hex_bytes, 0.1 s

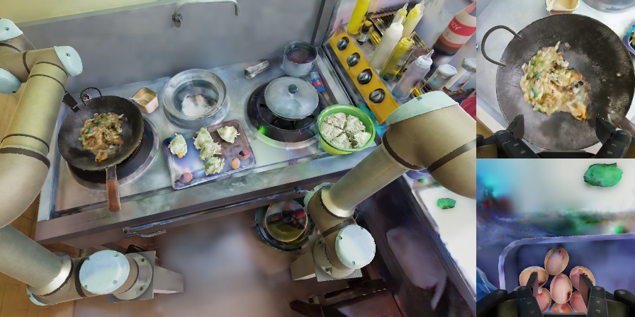R 820 875 487, 0 100 1, -99 0 -13, 53. L -636 760 626, 1 100 0, 83 0 -56, 87. Camera 1051, -2 88 47, 100 2 0

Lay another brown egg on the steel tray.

80C7FC8D4800800800656800800800800800800007
